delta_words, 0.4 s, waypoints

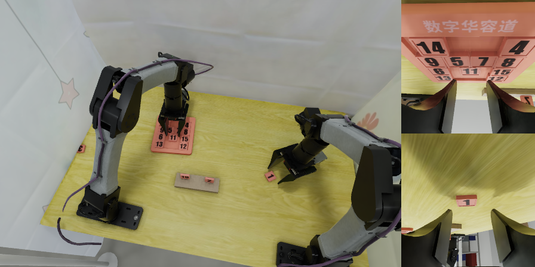R 253 751 274, -23 96 -14, 40 -3 -91, 54. L -100 746 430, -4 96 -27, 99 1 -11, 41. Camera 781, 0 87 49, 100 0 0

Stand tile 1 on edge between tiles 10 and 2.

R left 1 down 17 away 5 tipaway 1 cw 1 L close 1
